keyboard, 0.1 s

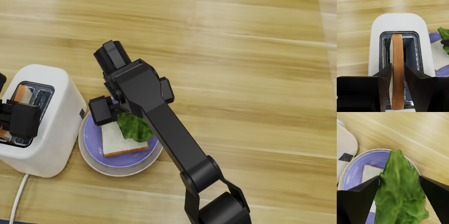R -91 645 338, -14 93 34, 94 1 35, 71. L -323 549 276, 13 86 50, 97 -1 -24, 22. Camera 728, 0 89 45, 100 0 0

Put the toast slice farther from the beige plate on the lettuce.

R> a11 f5 s6 q1 x2 L> x4
